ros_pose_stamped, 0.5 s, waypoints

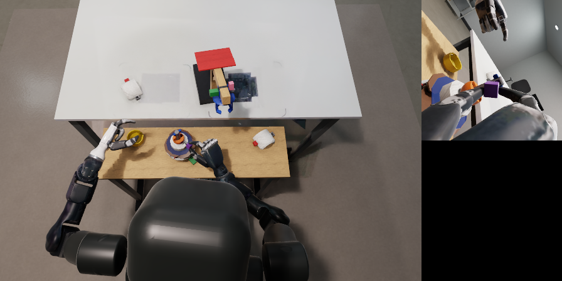R 386 55 97, 44 90 -6, 42 -14 90, 15, tips -1 93 167, 6 134 172, -6 102 117, -26 105 118, -44 107 116. L 423 255 138, 37 -92 -13, 92 34 19, 47, tips -6 73 182, -5 140 187, 9 98 122, 27 101 123, 45 104 119. Camera 12 -37 1085, 37 1 -93, 4 -100 0
right_pose: {position: {x: 0.3864, y: 0.0550, z: 0.0968}, orientation: {x: 0.319, y: 0.655, z: 0.685, w: 0.001}}
right_gripper: {position: 0.0154}
right_thumb: {thumb_x: -0.0012, thumb_y: 0.0930, thumb_z: 0.1671}
right_index: {index_x: 0.0059, index_y: 0.1337, index_z: 0.1717}
right_middle: {middle_x: -0.0064, middle_y: 0.1024, middle_z: 0.1175}
right_ring: {ring_x: -0.0260, ring_y: 0.1049, ring_z: 0.1178}
right_little: {little_x: -0.0441, little_y: 0.1073, little_z: 0.1161}
left_pose: {position: {x: 0.4235, y: 0.2551, z: 0.1383}, orientation: {x: 0.480, y: 0.577, z: -0.315, w: 0.581}}
left_gripper: {position: 0.0471}
left_thumb: {thumb_x: -0.0064, thumb_y: 0.0725, thumb_z: 0.1816}
left_index: {index_x: -0.0048, index_y: 0.1401, index_z: 0.1871}
left_middle: {middle_x: 0.0094, middle_y: 0.0982, middle_z: 0.1217}
left_ring: {ring_x: 0.0266, ring_y: 0.1011, ring_z: 0.1235}
left_little: {little_x: 0.0446, little_y: 0.1042, little_z: 0.1194}

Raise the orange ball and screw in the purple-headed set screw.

right_pose: {position: {x: 0.3865, y: 0.0549, z: 0.0966}, orientation: {x: 0.319, y: 0.655, z: 0.685, w: 0.002}}
right_gripper: {position: 0.0000}
right_thumb: {thumb_x: -0.0012, thumb_y: 0.0929, thumb_z: 0.1672}
right_index: {index_x: 0.0059, index_y: 0.1336, index_z: 0.1716}
right_ring: {ring_x: -0.0260, ring_y: 0.1049, ring_z: 0.1176}
right_little: {little_x: -0.0441, little_y: 0.1073, little_z: 0.1160}
left_pose: {position: {x: 0.4499, y: 0.1769, z: 0.0963}, orientation: {x: 0.662, y: 0.527, z: -0.388, w: 0.366}}
left_gripper: {position: 0.0641}
left_thumb: {thumb_x: -0.0065, thumb_y: 0.0689, thumb_z: 0.1816}
left_index: {index_x: -0.0049, index_y: 0.1439, index_z: 0.1875}
